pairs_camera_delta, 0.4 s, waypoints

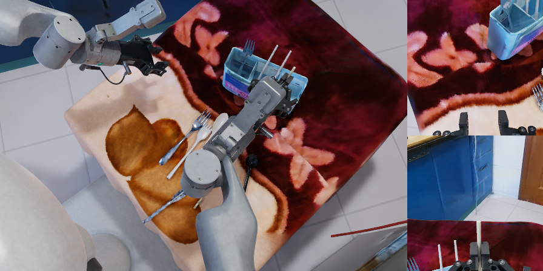R 155 -104 806, 63 -66 40, 76 63 -16, 3. L -99 -174 942, 60 -7 80, 44 86 -26, 32. Camera 1020, 0 -29 -96

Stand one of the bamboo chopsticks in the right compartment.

R: position x=+29 y=-38 z=-3 rotation rx=+12.2 ry=+9.0 rz=-2.2 grip=-3 | L: position x=+0 y=+0 z=+0 grip=+1
